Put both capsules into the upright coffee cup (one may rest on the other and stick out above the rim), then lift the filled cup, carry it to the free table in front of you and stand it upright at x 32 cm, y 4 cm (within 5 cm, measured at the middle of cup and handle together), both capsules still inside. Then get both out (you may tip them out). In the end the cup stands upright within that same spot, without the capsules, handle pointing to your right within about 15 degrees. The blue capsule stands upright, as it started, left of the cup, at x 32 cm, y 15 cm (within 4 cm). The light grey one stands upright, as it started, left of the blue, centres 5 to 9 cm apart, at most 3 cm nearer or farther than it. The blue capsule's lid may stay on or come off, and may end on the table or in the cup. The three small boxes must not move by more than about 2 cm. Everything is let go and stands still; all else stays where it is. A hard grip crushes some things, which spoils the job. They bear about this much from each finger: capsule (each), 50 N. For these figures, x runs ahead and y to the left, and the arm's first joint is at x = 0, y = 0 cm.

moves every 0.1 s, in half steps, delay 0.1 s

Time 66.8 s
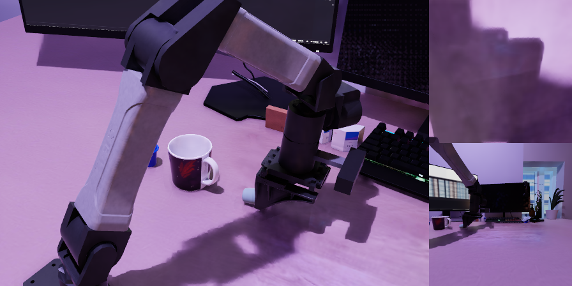C533 R518648437492600504458501409035

R502500499499500498487
R502500499499500498493
R502500499499500498493
R501490497496498498493
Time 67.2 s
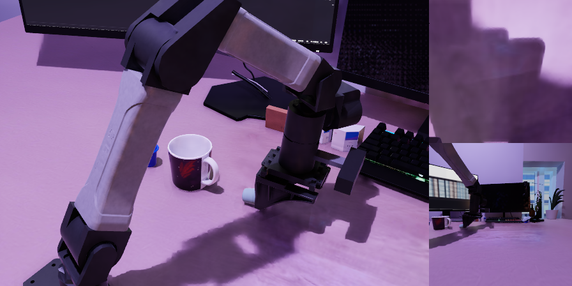C533 R518648437492600504458501409034

R500480493494496495490
R490458482489490483490
R480436470483484471490
R449416445479476454490
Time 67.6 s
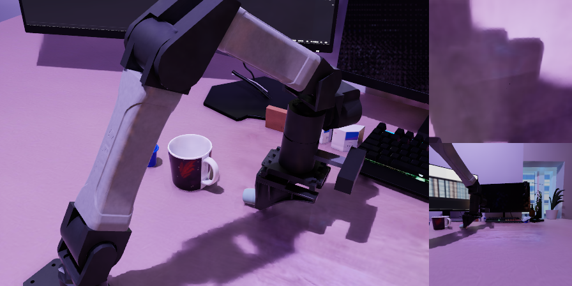C533 R518647435496600502460500409034

R424406431477470441490
R402414424477468434490
R400424428476470429490
R402442463483476425490
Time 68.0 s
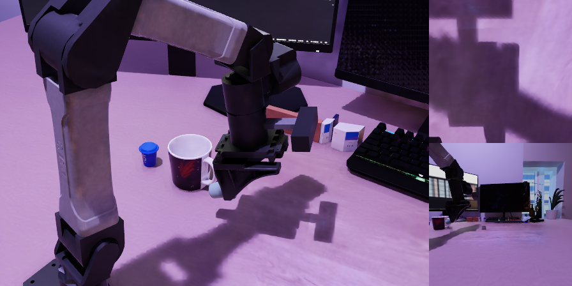C533 R500634425524597495479500402034

R403454493489484423490
R398468528496488423490
R396476546502492421490
R403482563509490424490
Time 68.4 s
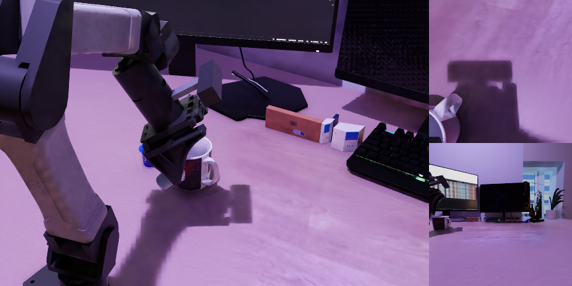C533 R478630433557582504504502400034

R415482577513486426490
R439474614521482430490
R452468646527476436490
R466470663527474440490
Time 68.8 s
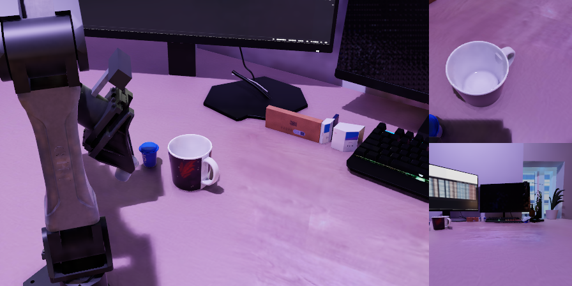C533 R462634448578560515521497402034

R472474669526472442490
R473486656525474452490
R470496644526476460490
R475508599521482474490
